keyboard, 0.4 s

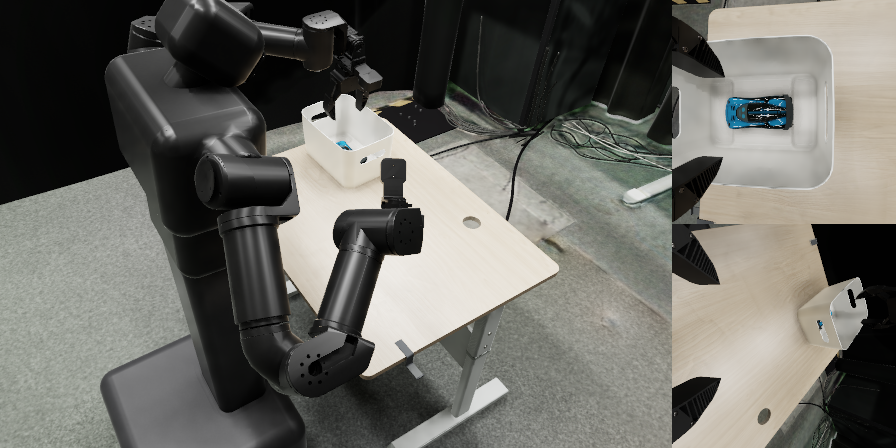R 111 884 917, -1 66 75, 100 0 1, 93. L 27 931 1396, -3 100 3, -84 -1 -55, 83. Camera 1099, 0 70 72, 100 0 0

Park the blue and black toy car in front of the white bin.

R> d1 s1 z2 L> w1
